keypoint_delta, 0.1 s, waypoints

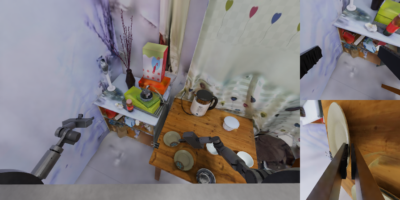R 247 1058 470, -64 71 29, 65 71 -29, 5. L -515 866 578, 2 66 75, 100 -3 -1, 96. Base. Camera 1104, -1 75 66, 100 1 0

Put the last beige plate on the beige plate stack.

R499481500504505498498497501 L500500500 B500500500
